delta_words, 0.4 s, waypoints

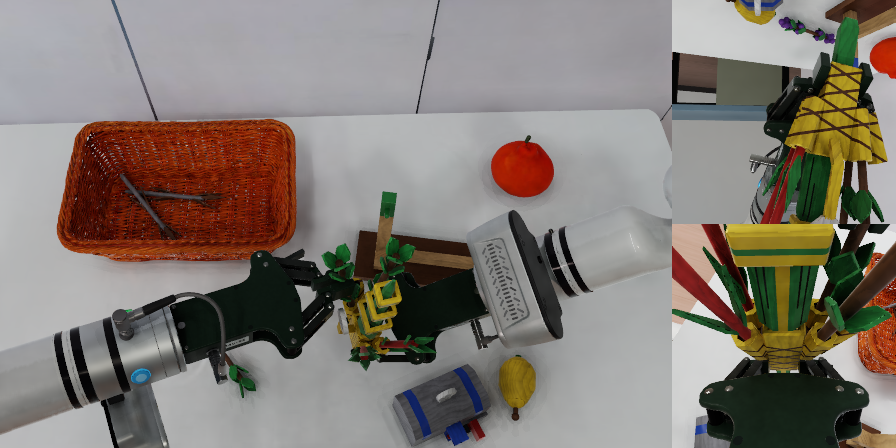R 26 596 217, -80 60 -8, -24 -20 95, 24. L 3 483 220, 91 13 38, -38 0 92, 6. Camera 764, 0 87 50, 100 0 0

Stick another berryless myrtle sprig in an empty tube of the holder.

R close 24 L down 1 tipaway 0 open 15
